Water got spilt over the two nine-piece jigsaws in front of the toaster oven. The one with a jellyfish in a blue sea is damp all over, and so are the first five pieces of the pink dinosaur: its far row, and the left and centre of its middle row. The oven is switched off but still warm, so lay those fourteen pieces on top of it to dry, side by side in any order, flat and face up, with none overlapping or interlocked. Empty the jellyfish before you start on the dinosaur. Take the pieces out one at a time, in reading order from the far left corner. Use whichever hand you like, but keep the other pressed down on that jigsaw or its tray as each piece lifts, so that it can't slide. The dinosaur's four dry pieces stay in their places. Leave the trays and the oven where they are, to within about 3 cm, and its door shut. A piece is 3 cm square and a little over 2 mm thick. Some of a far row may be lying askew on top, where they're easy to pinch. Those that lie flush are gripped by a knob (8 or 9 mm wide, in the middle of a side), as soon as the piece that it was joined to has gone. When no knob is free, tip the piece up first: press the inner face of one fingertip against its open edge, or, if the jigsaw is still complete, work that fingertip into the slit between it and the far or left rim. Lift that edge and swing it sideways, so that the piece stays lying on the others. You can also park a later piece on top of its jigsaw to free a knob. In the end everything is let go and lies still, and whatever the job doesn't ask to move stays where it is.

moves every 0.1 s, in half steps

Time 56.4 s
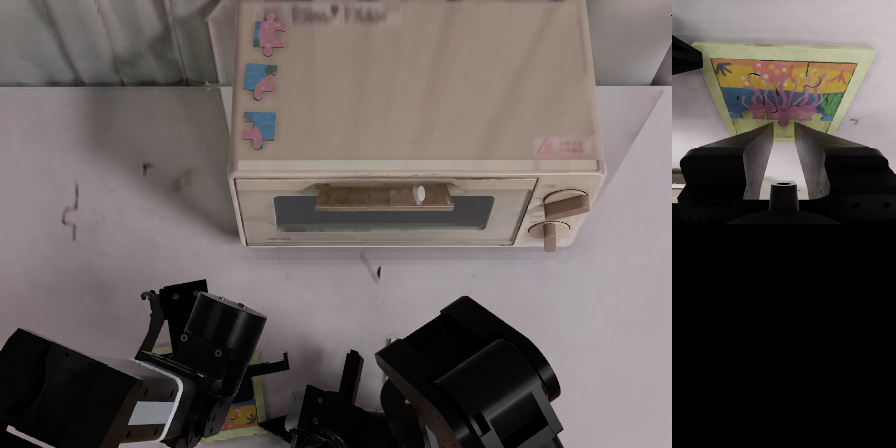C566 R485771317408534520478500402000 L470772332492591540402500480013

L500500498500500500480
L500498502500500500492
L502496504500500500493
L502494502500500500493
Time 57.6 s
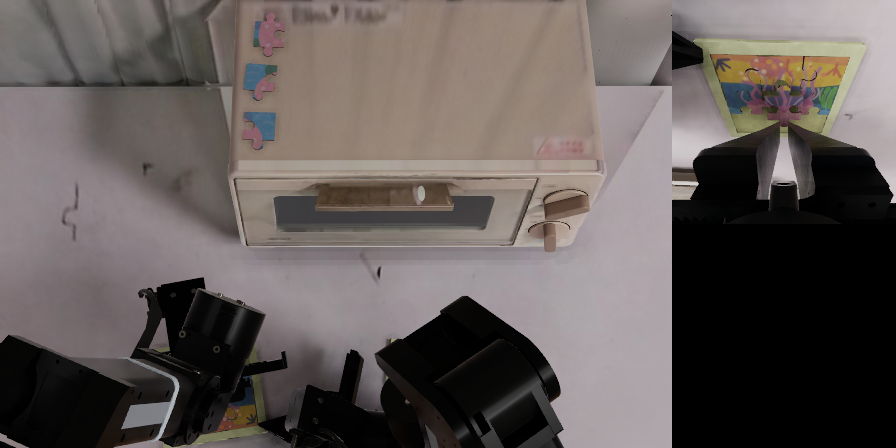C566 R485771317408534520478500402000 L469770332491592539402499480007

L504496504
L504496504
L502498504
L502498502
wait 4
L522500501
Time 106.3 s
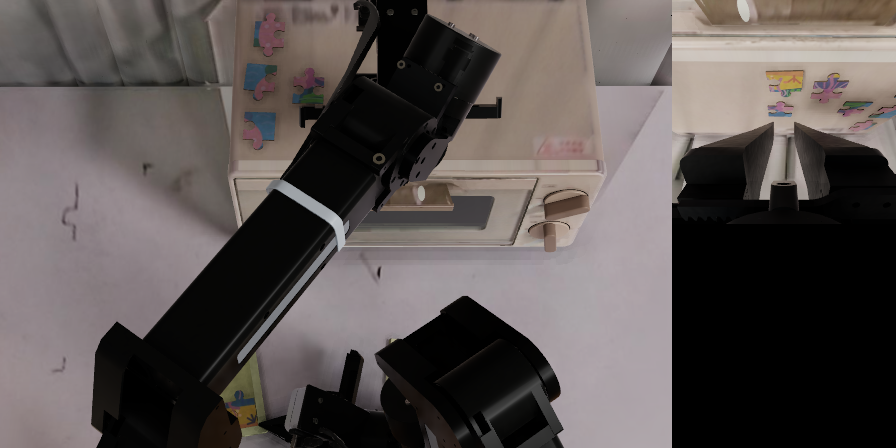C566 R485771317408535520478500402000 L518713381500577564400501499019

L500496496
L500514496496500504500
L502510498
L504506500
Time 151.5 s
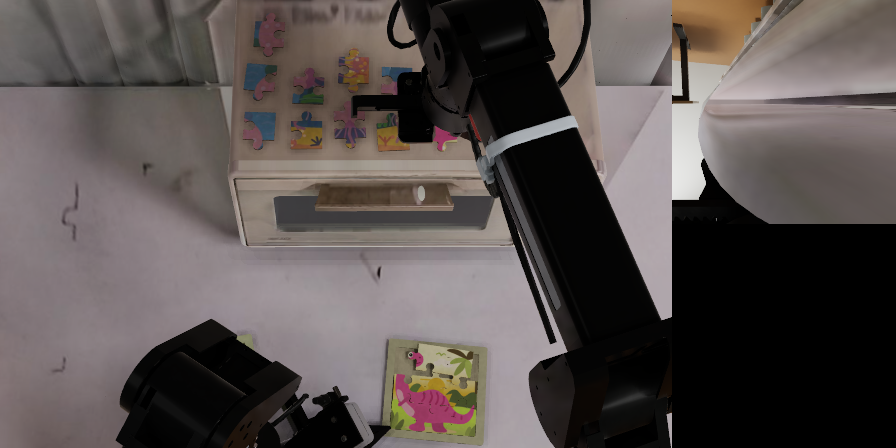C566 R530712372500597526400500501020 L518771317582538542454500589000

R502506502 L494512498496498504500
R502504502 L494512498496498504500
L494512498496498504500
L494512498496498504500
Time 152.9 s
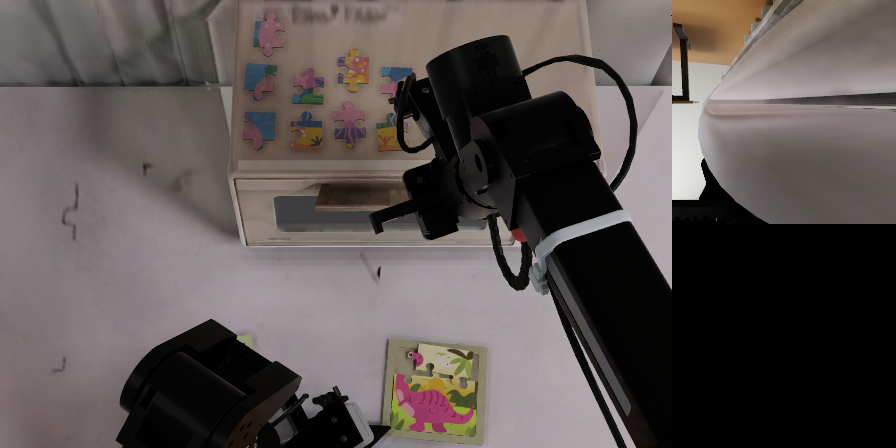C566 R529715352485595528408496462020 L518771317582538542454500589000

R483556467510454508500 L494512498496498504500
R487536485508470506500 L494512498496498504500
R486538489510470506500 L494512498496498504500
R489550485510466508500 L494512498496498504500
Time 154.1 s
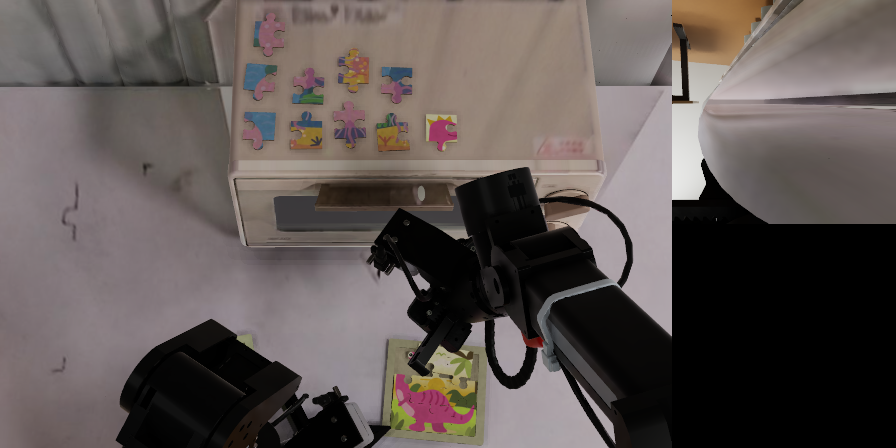C566 R526747341463591521445496417020 L518771317582538542454500589000

R487558481508464508500 L494512498496498504500
R487554481506470508500 L494512498496498504500
R487548481506470508500 L494512498496498504500
R487544483508470508500 L494512498496498504500
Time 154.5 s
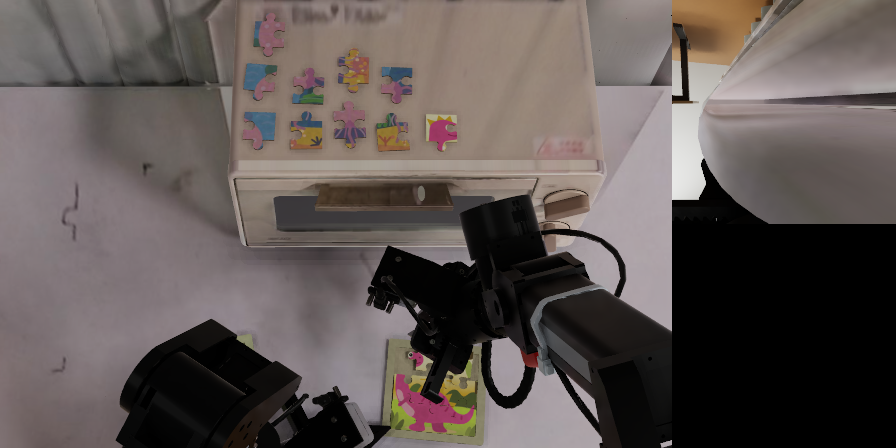C566 R525758338457589516461498408020 L518771317582538542454500589000

R489546479504472508500 L494512498496498504500
R491532484504478506500 L494512498496498504500
R492524490502488506500 L494512498496498504500
R492522494500494506500 L494512498496498504500
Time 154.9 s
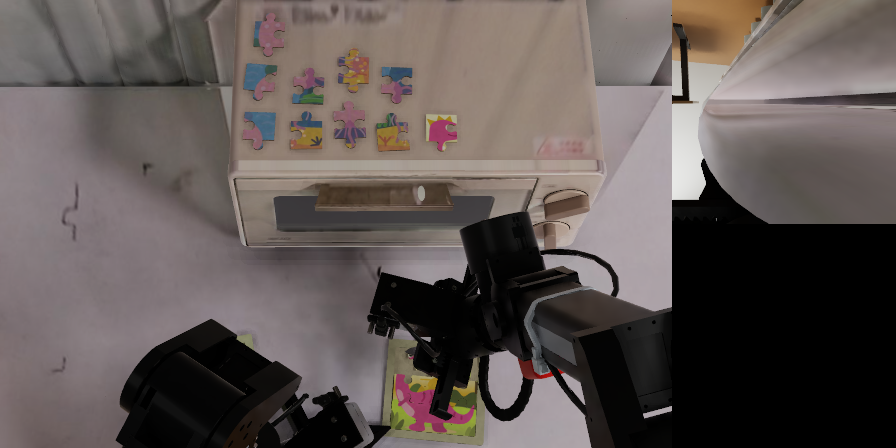C566 R525765337455588513471500404020 L518771317582538542454500589000

R492522492 L494512498496498504500
R494516492 L494512498496498504500
R494514492 L494512498496498504500
R494514492 L494512498496498504500
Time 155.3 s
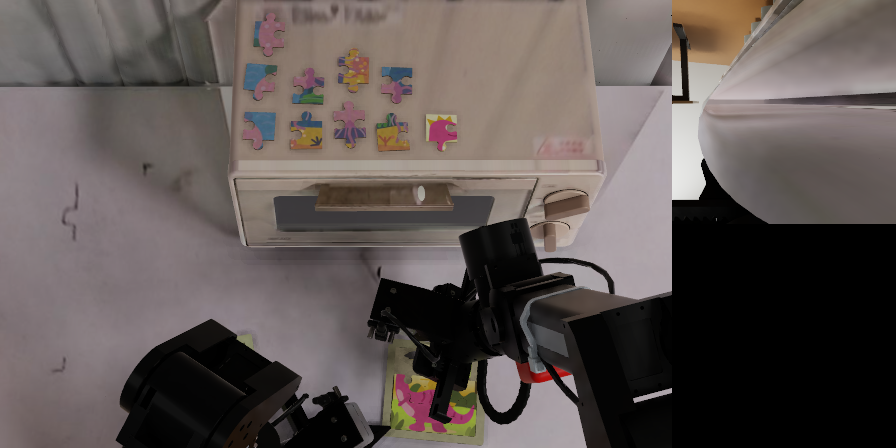C566 R525769337454588513471500404020 L518771317582538542454500589000

R492514492 L494512498496498504500
R492512492 L494512498496498504500
R494506492 L494512498496498504500
R492502490 L494512498496498504500
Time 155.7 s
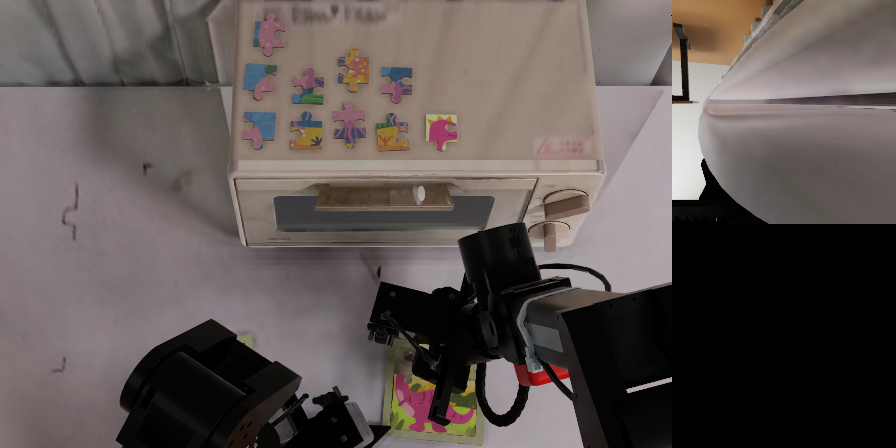C566 R525771337454588513471500404020 L518771317582538542454500589000

R492500490 L494512498496498504500
R494498490 L494512498496498504500
R494498490 L494512498496498504500
R492498490 L494512498496498504500
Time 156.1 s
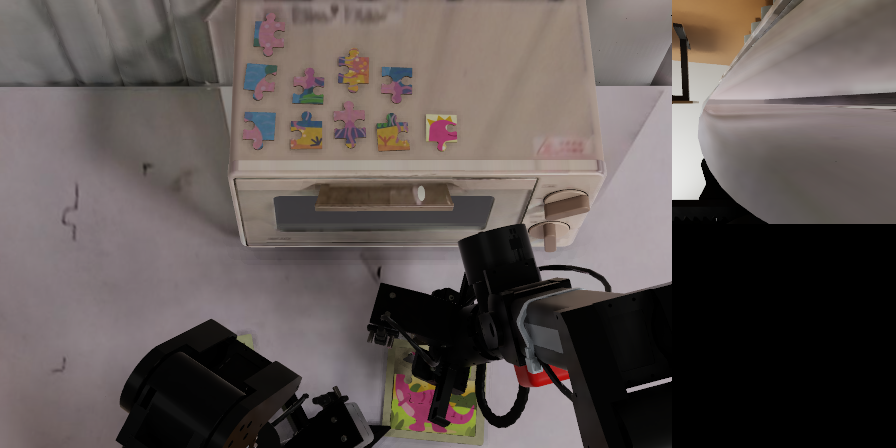C566 R525771337453588513472499404020 L518771317582538542454500589000

R494498492 L494512498496498504500
R496498496 L494512498496498504500
L494512498496498504500
L494512498496498504500
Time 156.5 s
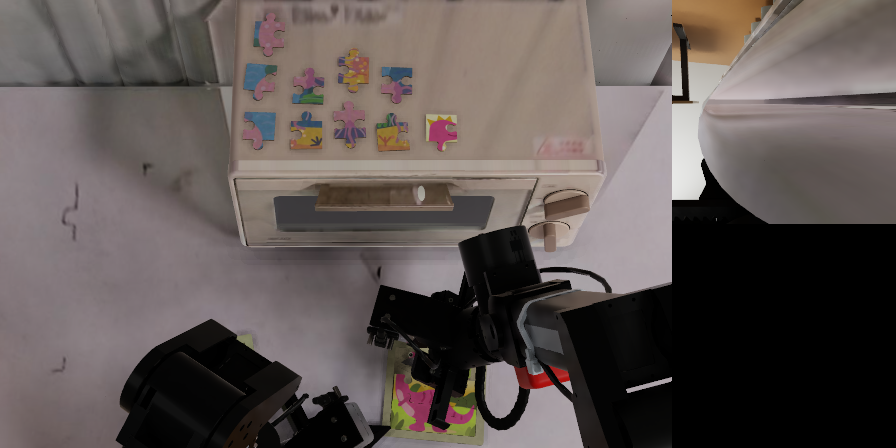C566 R524771336452587512472498404020 L518771317582538542454500589000

L494512498496498504500
L494512498496498504500
L494512498496498504500
L494512498496498504500
R500500500500500500481 L494512498496498504500
R500500500500500500481 L494512498496498504500
R500500500500500500492 L494512498496498504500
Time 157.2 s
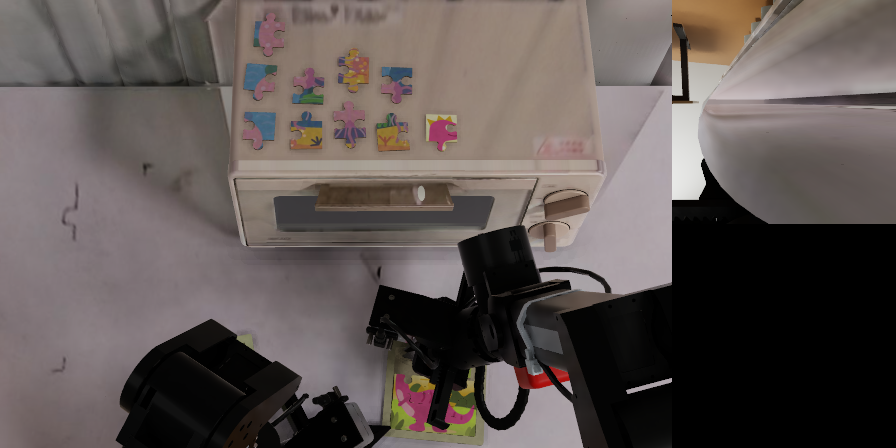C566 R524771336452587512472498404005 L518771317582538542454500589000

L494512498496498504500
L494512498496498504500
L494512498496498504500
R502500500 L494512498496498504500
R502498502 L494512498496498504500
R502492502 L494512498496498504500
R502488502 L494512498496498504500
R502484504 L494512498496498504500
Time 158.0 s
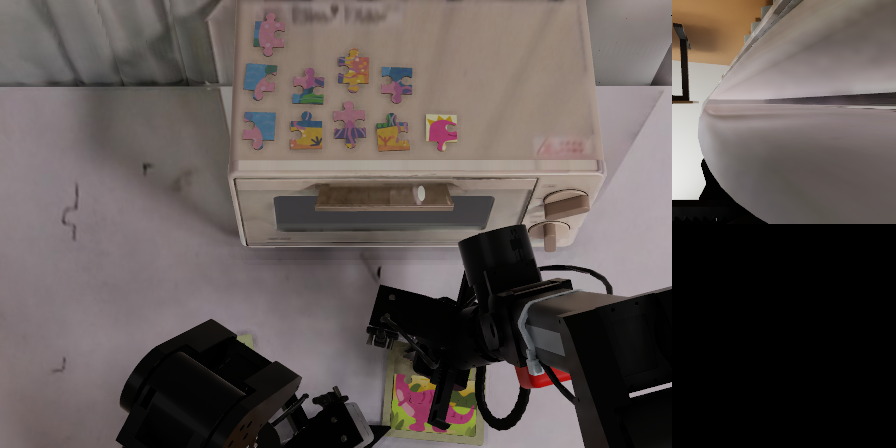C566 R524769335452587512472498404005 L518771317582538542454500589000

R502484504 L494512498496498504500
R502490504 L494512498496498504500
R502494506 L494512498496498504500
R502498506 L494512498496498504500
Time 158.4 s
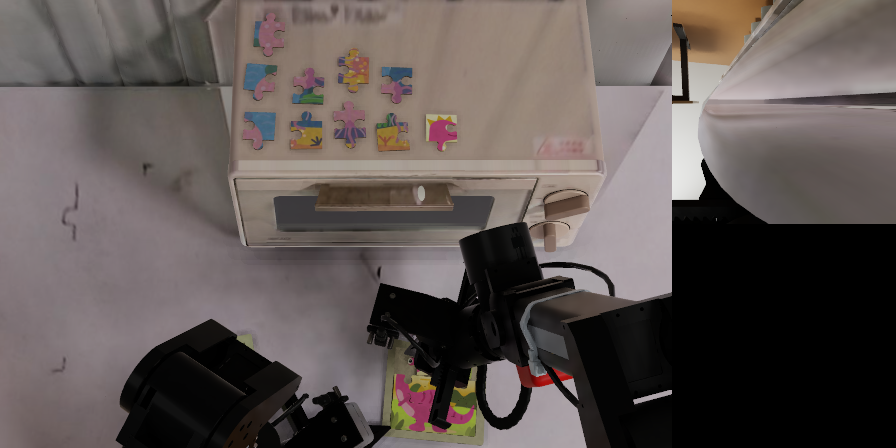C566 R524768335452587511472497404000 L518771317582538542454500589000

R500498506 L494512498496498504500
R500496506 L494512498496498504500
R500496506 L494512498496498504500
R500500500 L494512498496498504500
R500500500 L494512498496498504500
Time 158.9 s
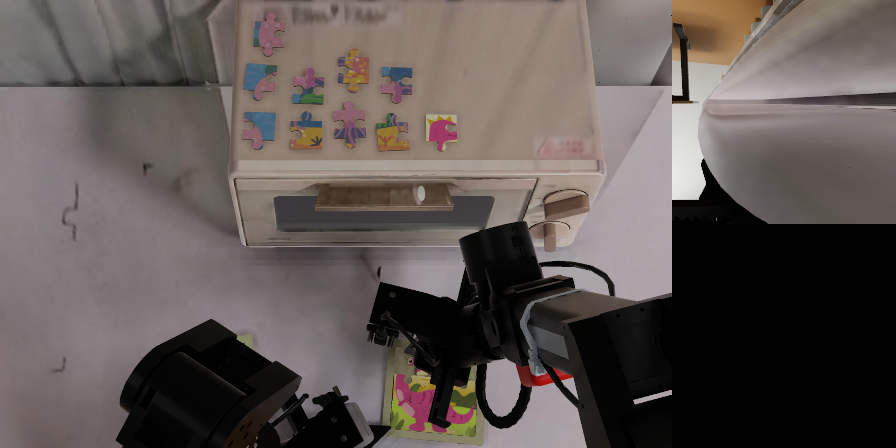C566 R524768336452587512472498404000 L518771317582538542454500589000

L494512498496498504500
L494512498496498504500
L494512498496498504500
R500500500 L494512498496498504500
R502500500 L494512498496498504500
R502488500498500500520 L494512498496498504500
R502474500498500500520 L494512498496498504500
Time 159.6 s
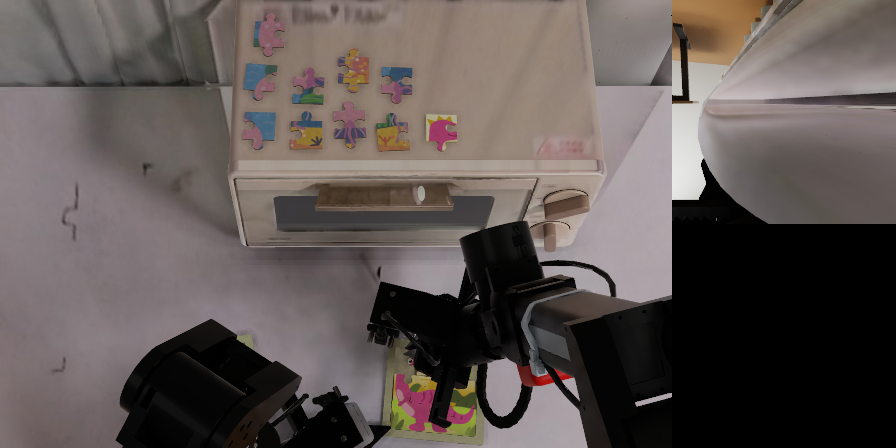C566 R524767335452587512472498404012 L518771317582538542454500589000

R526464503500500500515 L494512498496498504500
R550460506 L494512498496498504500
R566460503 L494512498496498504500
R564460501 L494512498496498504500
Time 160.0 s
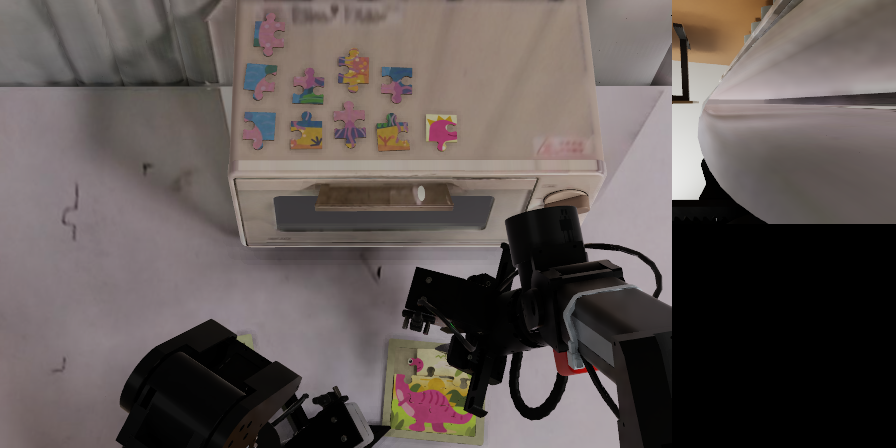C566 R534760336453587513471499404020 L518771317582538542454500589000

R536474498 L494512498496498504500
R510490496 L494512498496498504500
R496498498 L494512498496498504500
R496498500 L494512498496498504500
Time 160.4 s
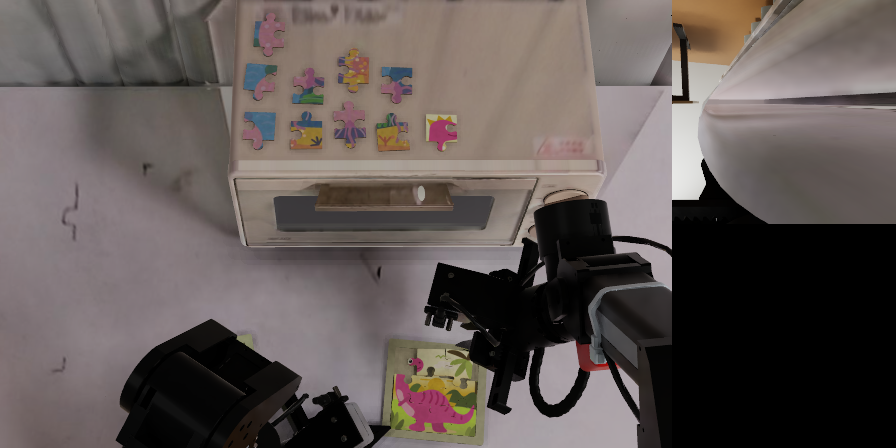C566 R537757336453587512472498404020 L518771317582538542454500589000

R496498500 L494512498496498504500
R496498500 L494512498496498504500
L494512498496498504500
L494512498496498504500
L494512498496498504500
L494512498496498504500
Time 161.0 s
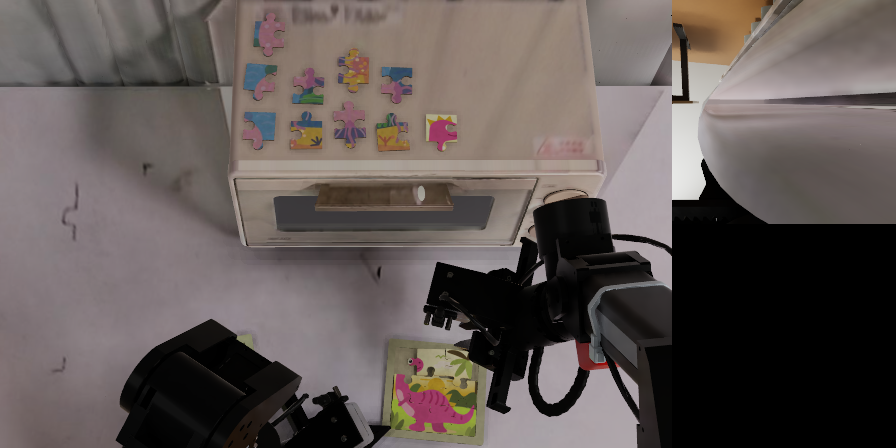C566 R537757336452587512472498404020 L518771317582538542454500589000

R490522490502496508522 L494512498496498504500
R483538481503492516522 L494512498496498504500
R481544475505492518512 L494512498496498504500
R489528487505494512500 L494512498496498504500
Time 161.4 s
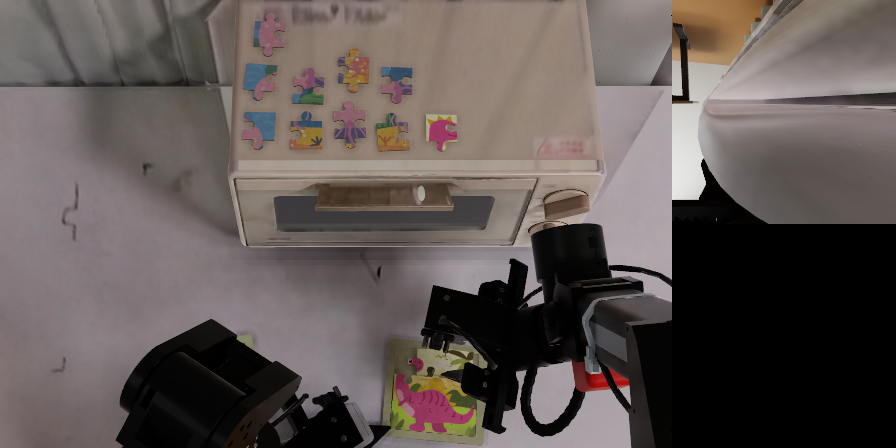C566 R534763333445583511476497403041 L518771317582538542454500589000

R490514502507490520500 L494512498496498504500
R488508507509484530500 L494512498496498504500
R490512506507488524500 L494512498496498504500
R492514504507492514500 L494512498496498504500
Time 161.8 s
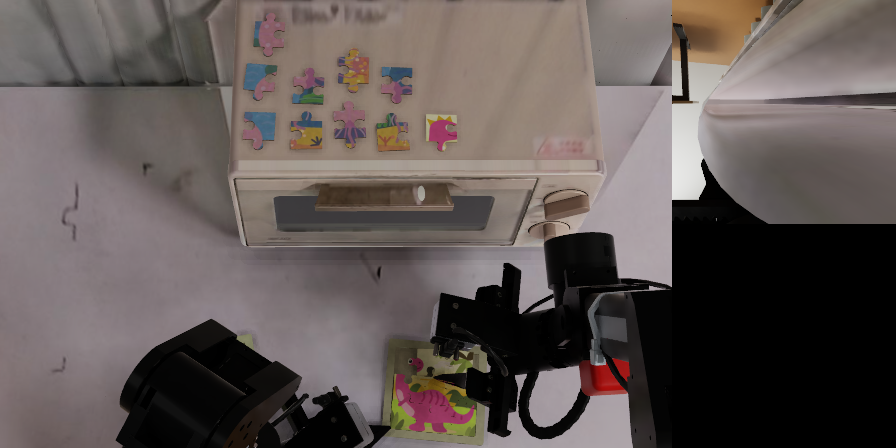C566 R532766333433573509484497401041 L518771317582538542454500589000

R496516504504496508500 L494512498496498504500
R500510504502498506500 L494512498496498504500
R502510502 L494512498496498504500
R502512502 L494512498496498504500
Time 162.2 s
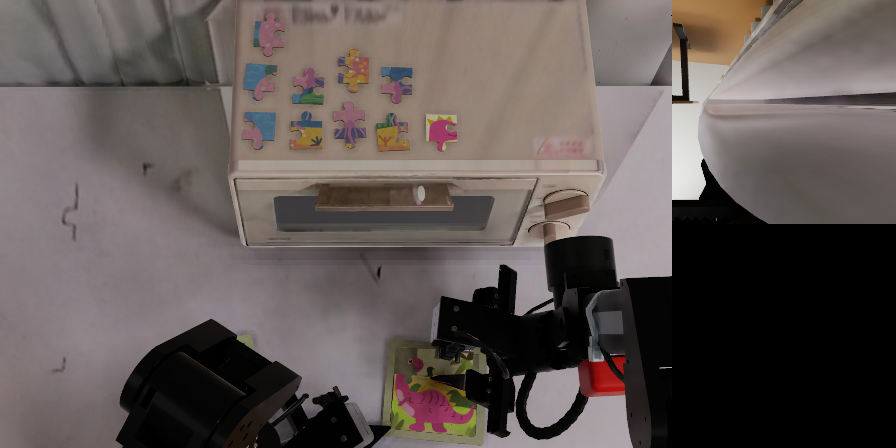C566 R531768334430571509486498401041 L518771317582538542454500589000

R504516500 L494512498496498504500
R502514500 L494512498496498504500
R502508500 L494512498496498504500
R502504500 L494512498496498504500
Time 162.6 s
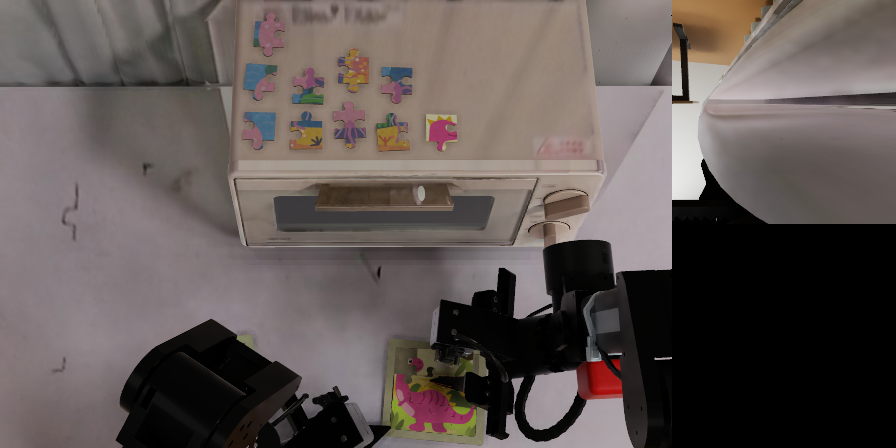C566 R531770334430571509486498401041 L518771317582538542454500589000

L494512498496498504500
L494512498496498504500
L494512498496498504500
L494512498496498504500
L494512498496498504500
L494512498496498504500
L494512498496498504500
L494512498496498504500
L494512498496498504500
L494512498496498504500
L494512498496498504500
R500500500500500500460 L494512498496498504500
R500500500500500500460 L494512498496498504500
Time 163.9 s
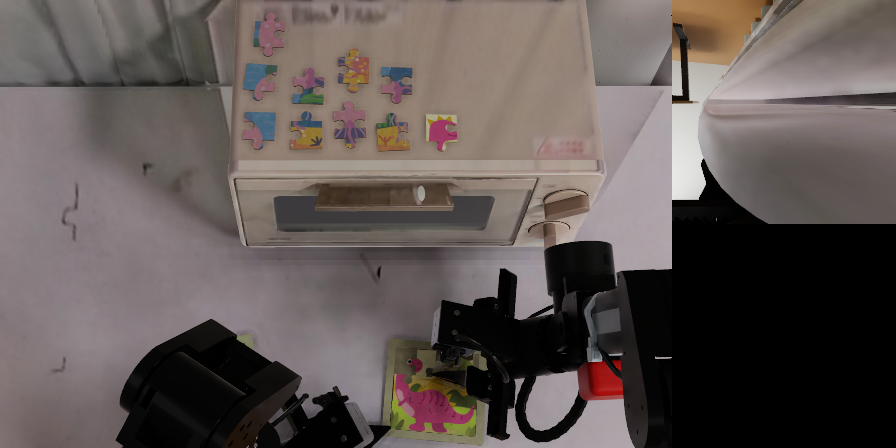C566 R531771334430571509485498401027 L518771317582538542454500589000

R500500500500500500474 L494512498496498504500
R500500500500500500474 L494512498496498504500
R500500500500500500474 L494512498496498504500
R500498500 L494512498496498504500
R500494502 L494512498496498504500
R500490500 L494512498496498504500
R500484502 L494512498496498504500
R500482502 L494512498496498504500
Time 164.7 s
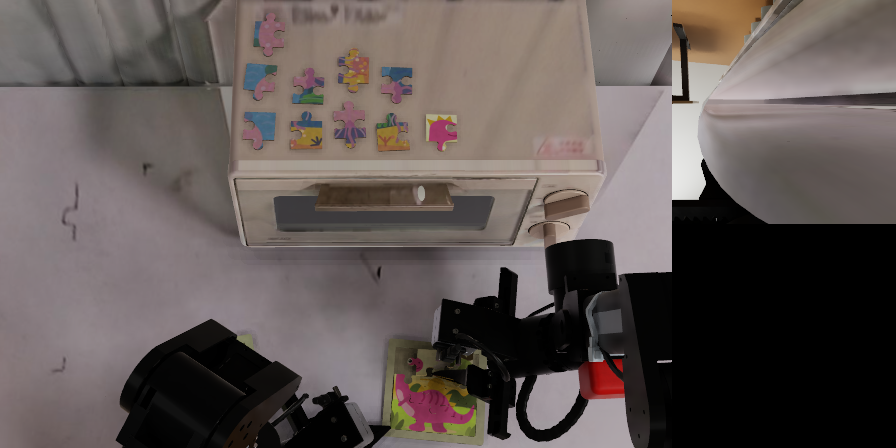C566 R531769333430571509485498401027 L518771317582538542454500589000

R500482502 L494512498496498504500
R500488502 L494512498496498504500
R500492502 L494512498496498504500
R500496502 L494512498496498504500
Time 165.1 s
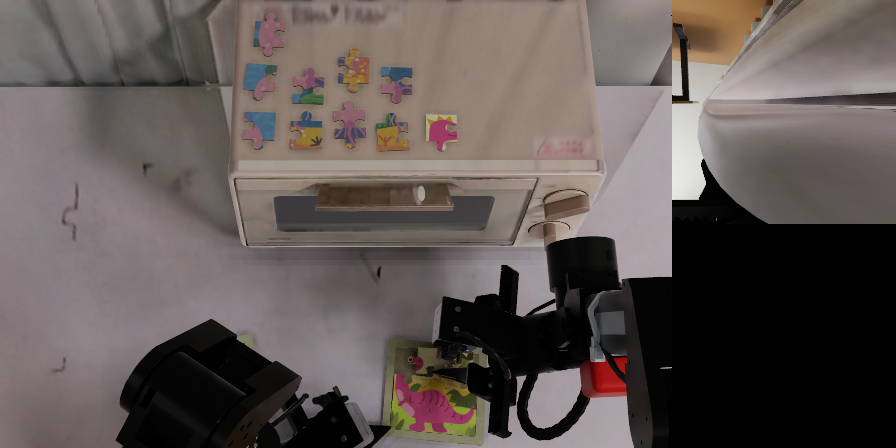C566 R531768333430571509485498401027 L518771317582538542454500589000

R500496502 L494512498496498504500
R500496502 L494512498496498504500
R500496502 L494512498496498504500
L494512498496498504500
L494512498496498504500
L494512498496498504500
R500474502 L494512498496498504500
R500452502 L494512498496498504500
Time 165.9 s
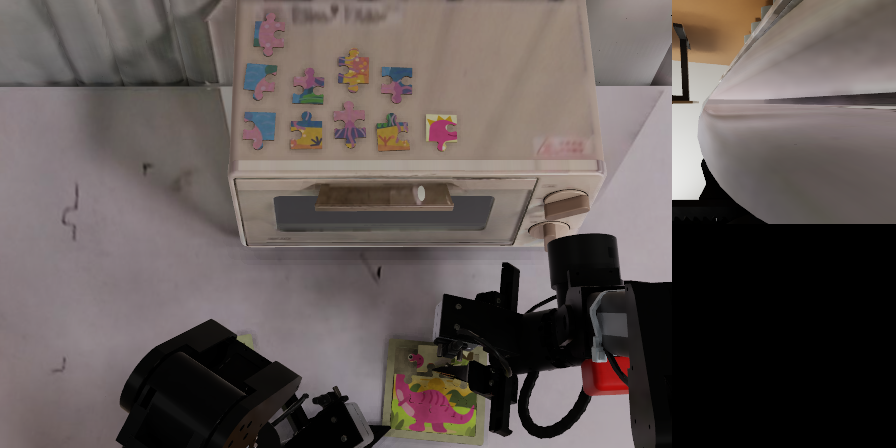C566 R531765334430571509485498401027 L518771317582538542454500589000

R503434512500516498490 L494512498496498504500
R507428520500534498490 L494512498496498504500
R513430527498544498490 L494512498496498504500
R513432529498548498490 L494512498496498504500
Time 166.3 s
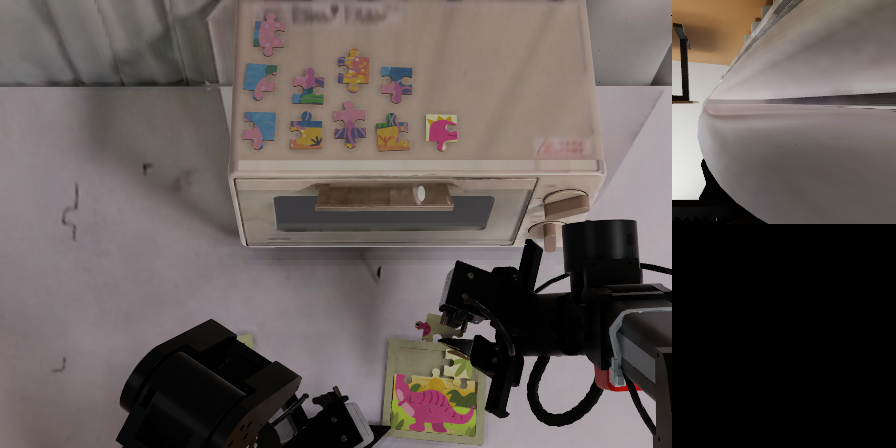C566 R532750337433571523467500406027 L518771317582538542454500589000

R513432531498548498490 L494512498496498504500
R513430531498548498490 L494512498496498504500
R515430533496550498490 L494512498496498504500
R515430531496550500490 L494512498496498504500
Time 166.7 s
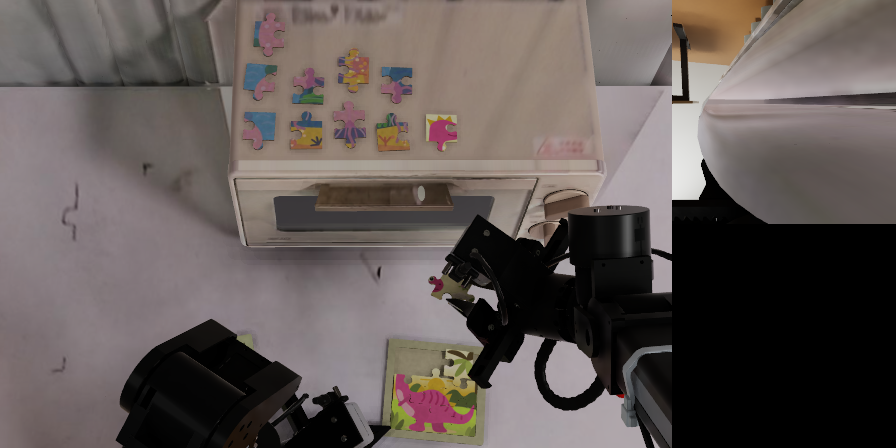C566 R534736342442571540442499418027 L518771317582538542454500589000

R515430531498550500490 L494512498496498504500
R514424535500550498490 L494512498496498504500
R516422537500550498490 L494512498496498504500
R516422537500550498490 L494512498496498504500
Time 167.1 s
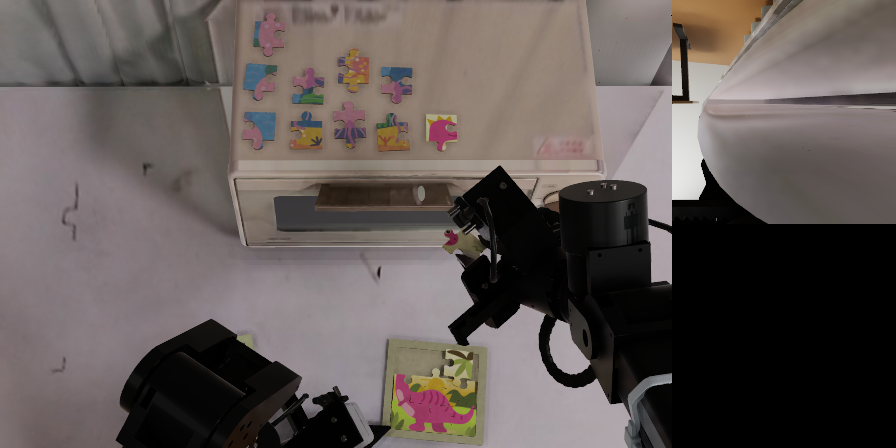C566 R536722347456572554422499438027 L518771317582538542454500589000

R518432539500550498490 L494512498496498504500
R518438541500552500490 L494512498496498504500
R518454549502552500490 L494512498496498504500
R517466557502552498490 L494512498496498504500
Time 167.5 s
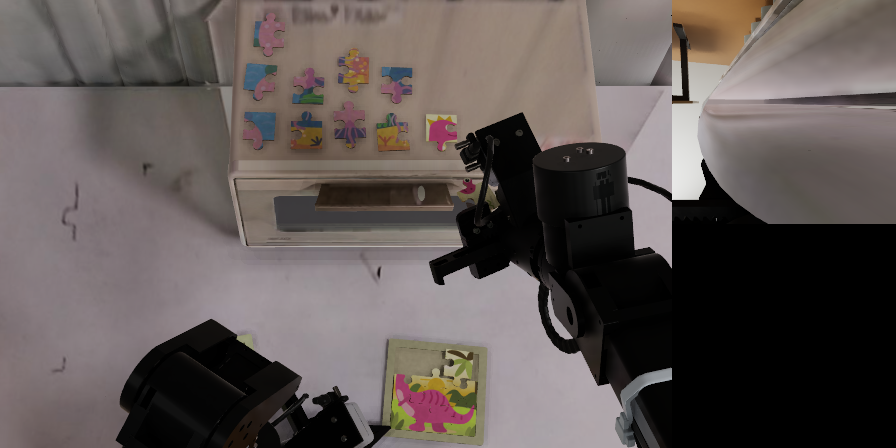C566 R538712355474572564407499463027 L518771317582538542454500589000

R519488569502552498490 L494512498496498504500
R519500575502552498490 L494512498496498504500
R519510579504550498490 L494512498496498504500
R516512581506550498490 L494512498496498504500
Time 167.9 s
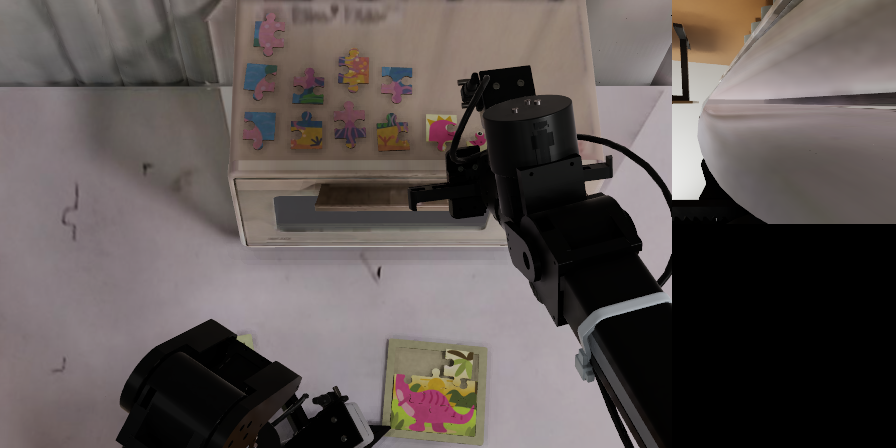C566 R540714367494574567400500491027 L518771317582538542454500589000

R513506557506534498490 L494512498496498504500
R512508541506526498490 L494512498496498504500
R510514536506522500490 L494512498496498504500
R509522528506516498490 L494512498496498504500
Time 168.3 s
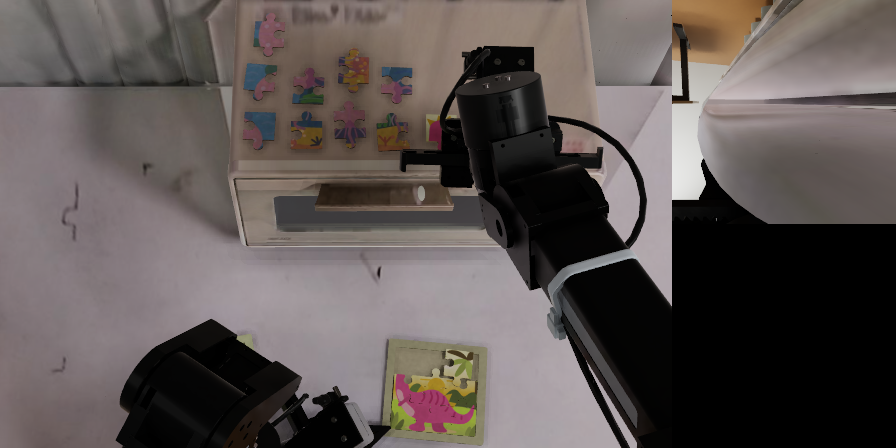C566 R541719374503574567400500505027 L518771317582538542454500589000

R505522518506510498490 L494512498496498504500
R503508512508506498490 L494512498496498504500
R504506506504506498490 L494512498496498504500
R506504504502504496514 L494512498496498504500
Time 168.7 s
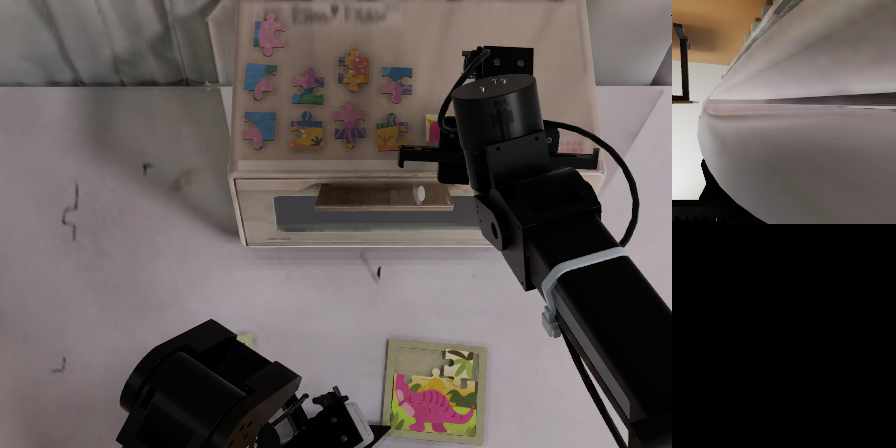C566 R541720375504572569400499506027 L518771317582538542454500589000

R506504502500504496511 L494512498496498504500
R506498502500504496509 L494512498496498504500
R504486504 L494512498496498504500
R504460506 L494512498496498504500
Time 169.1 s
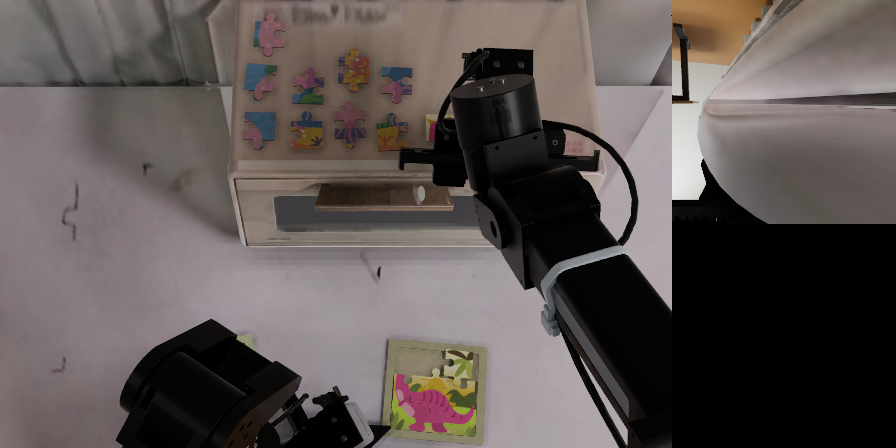C566 R541720375505574568400500507037 L518771317582538542454500589000

R504438506 L494512498496498504500
R504450506506504498500 L494512498496498504500
R504474504 L494512498496498504500
R504494502 L494512498496498504500
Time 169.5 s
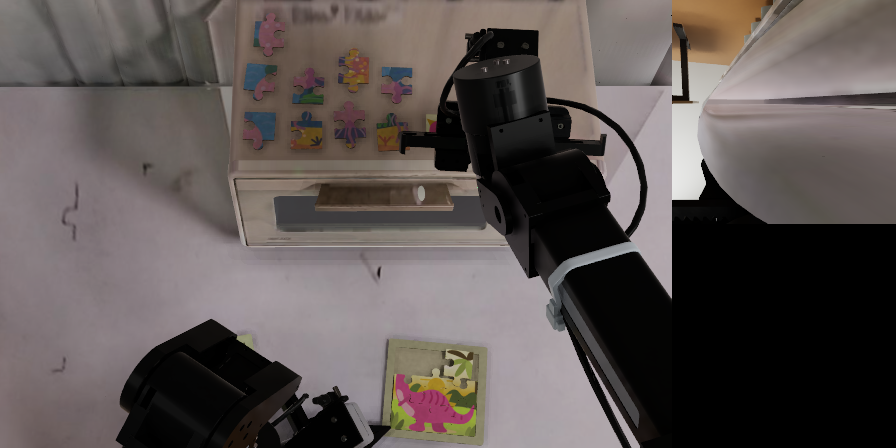C566 R541713375505573568400500507037 L518771317582538542454500589000

R504494504 L494512498496498504500
R504494504 L494512498496498504500
R504494504 L494512498496498504500
R502494504 L494512498496498504500
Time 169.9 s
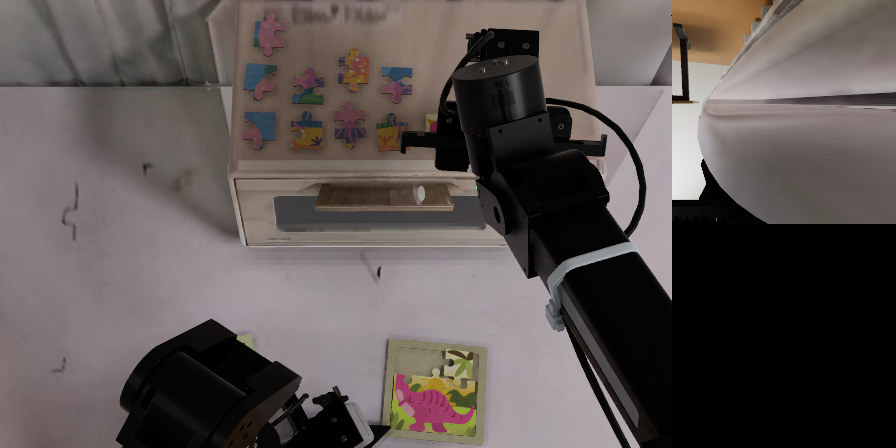C566 R542713375506572569400501508037 L518771317582538542454500589000

R500496504 L494512498496498504500
R500496504 L494512498496498504500
R500496504 L494512498496498504500
L494512498496498504500
